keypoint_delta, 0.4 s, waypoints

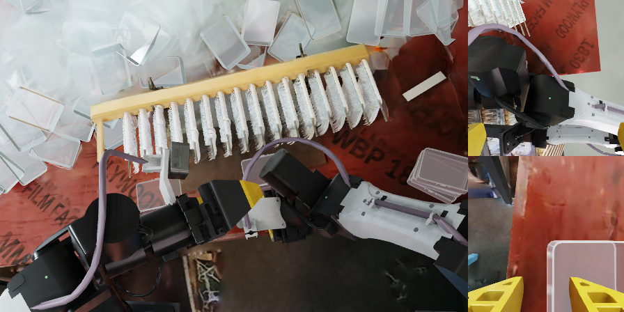R -37 917 200, -48 88 6, -19 -17 97, 32. L -65 645 166, 86 28 42, 35 -93 -8, 93. Camera 933, -11 94 33, 99 12 0

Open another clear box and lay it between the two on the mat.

R543450494491501500492485539 L500500501501496497499504499
